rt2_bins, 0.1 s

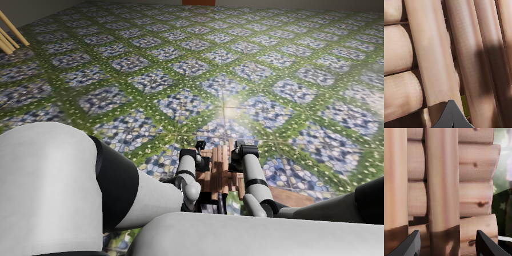R 530 -144 357, 34 -2 -94, -5 -100 0, 40. L 543 -7 340, 37 -50 -78, -27 -86 43, 0. Base. Camera 64 63 1088, 71 2 -71, 5 -100 2

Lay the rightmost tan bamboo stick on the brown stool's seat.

0 128 128 128 128 128 128 143 128 128 128 128 128 128 255 128 128 128
